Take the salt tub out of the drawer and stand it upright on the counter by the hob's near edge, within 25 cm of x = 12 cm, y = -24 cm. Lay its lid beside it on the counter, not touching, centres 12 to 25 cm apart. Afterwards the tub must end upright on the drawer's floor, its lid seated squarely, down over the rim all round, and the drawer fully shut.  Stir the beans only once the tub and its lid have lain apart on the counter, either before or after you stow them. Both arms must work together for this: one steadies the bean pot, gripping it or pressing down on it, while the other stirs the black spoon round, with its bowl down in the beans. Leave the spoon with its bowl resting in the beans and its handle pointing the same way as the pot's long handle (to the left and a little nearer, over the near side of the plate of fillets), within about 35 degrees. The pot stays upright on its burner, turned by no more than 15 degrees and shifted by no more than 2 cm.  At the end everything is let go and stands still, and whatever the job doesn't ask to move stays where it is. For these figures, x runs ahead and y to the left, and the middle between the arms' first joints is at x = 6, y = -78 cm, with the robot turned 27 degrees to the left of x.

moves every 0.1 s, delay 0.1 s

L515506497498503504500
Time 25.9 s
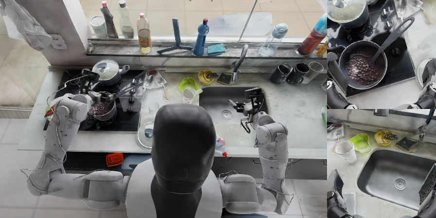C560 R595712386475528593597500526120e621747271 L426707392523560577596501471120e379714287

L530511494497505507500
L547518488493510510500
L557524484489514511500e504479533
L560528478483519511500e515494548
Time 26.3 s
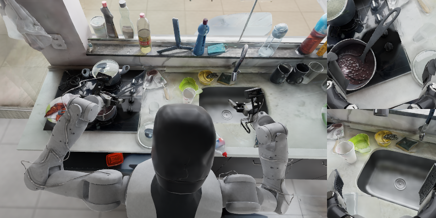C560 R595712386475528593597500526120e621747271 L442715388524571566591508459120e381708295

L561529474479522510500
L555527473475523509460
L548528470471524510460
L535526468469525513460e525430540
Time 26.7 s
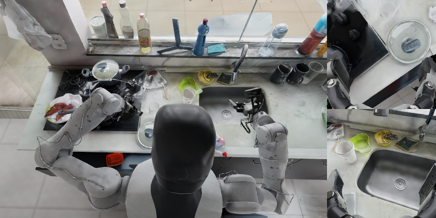C560 R595712386475528593597500526120e621747271 L465728375530591528572497431089e388698313

L530525466467526515465e539421541
L521522465467526519478e555412539
L515520464467526522490e576408536
L506519458469525525500e594411526
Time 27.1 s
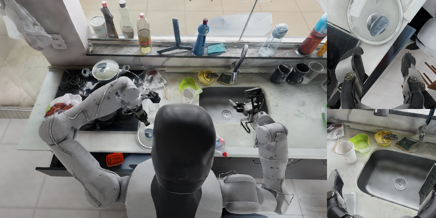C560 R595712386475528593597500526120e621747271 L479739356509595469541468415056e410669327

L499517455473524526500e613421513
L488523452488515520500e570449496
L481530450501507513500
L479540447509504500500
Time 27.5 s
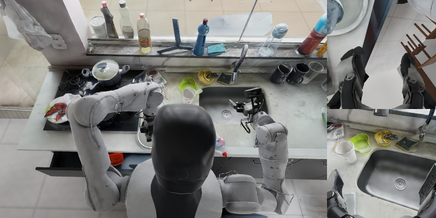C560 R595712386475528593597500526120e621747271 L476751336482589458532465412055e428650328

L480549452516504490500
L479553458516506485500
L481557461514510482500
L484561464510512482500e454539501
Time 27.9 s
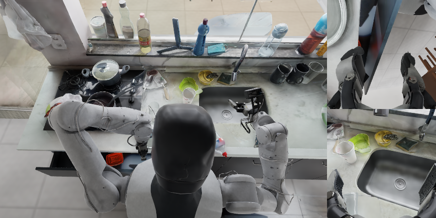C560 R595712386475528593597500526120e621747271 L469774324501599485515485402055e416655325

L485564464507512482500e458551507
L490559470503510485500
L490552474499507490500
L493541486499504495500
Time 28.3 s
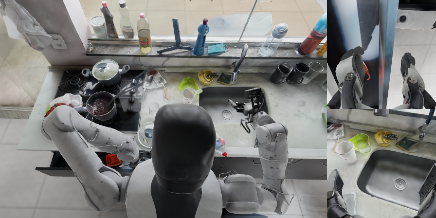C560 R595712386475528593597500526120e621747271 L467793315518598491498491400055e406668327

L494533492499501498500e497531510
L498518497e497519504
L500506498
hold
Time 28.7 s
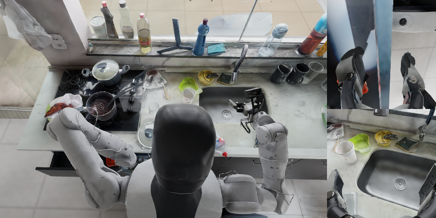C560 R595712386475528593597500526120e621747271 L465802313520598490496490401055e406676330

hold
L500500489496500500500
L499500477491500501500
L499499463486500501500
L499499456484500500500
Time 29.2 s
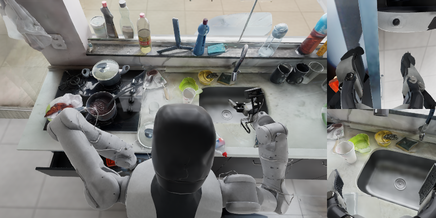C560 R595712386475528593597500526120e621747271 L465802307519596481497481402056e405678330

L499499447482501500500e495516501
L498499445481501501500e495519501
L499498457485500501500
L499499468489500500500
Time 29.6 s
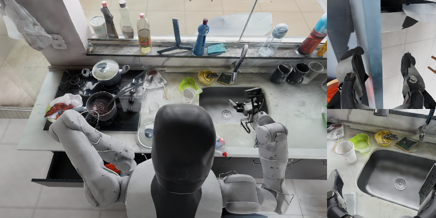C560 R595712386475528593597500526120e621747271 L464801288518589459497458409056e405683331

L499500484494500500500
L499500495
L499500498
L499500498
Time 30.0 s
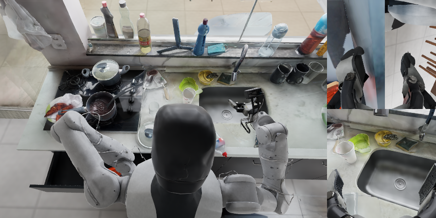C560 R595712386475528593597500526120e621747271 L464801284519587454497454411055e406684332

L499500498
L499500498
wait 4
L506487507503502505500
L512474515506505510500
L522476533514508517500
L525487549520509524500
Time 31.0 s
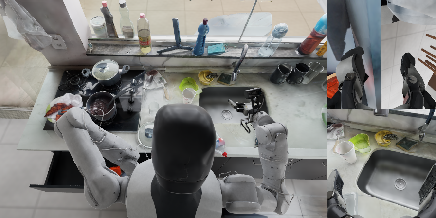C560 R595712386475528593597500526120e621747271 L467794292495593464502464407055e417681337

L513499549520506519500e554499520
L498509546520501512500e528503509
L470518535516494503540
L451522530515492494540
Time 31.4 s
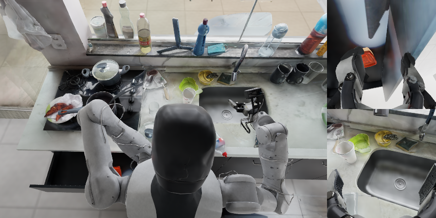C560 R595712386475528593597500526120e621747271 L466798307482598487503487401067e423678339

L435521520511490488536
L432520512508490484517e416488446
L429519506507490481507e418490430
L430520505507490478500
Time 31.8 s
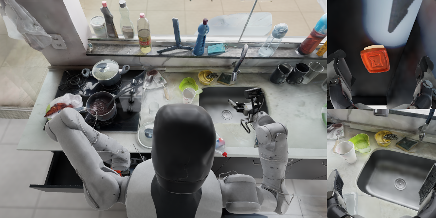C560 R595712386475528593597500526120e621747271 L441807314508600500512499401102e400675324

L431520505506491478500
L433521506506492479500
L450520505505494485500
L466519503503496490500
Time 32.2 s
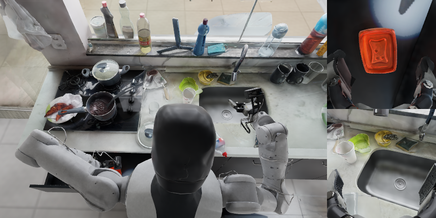C560 R595712386475528593597500526120e621747271 L416816314539592509521500402103e384678305

L486511502502498494500
L493504505
L501499505
L501499505
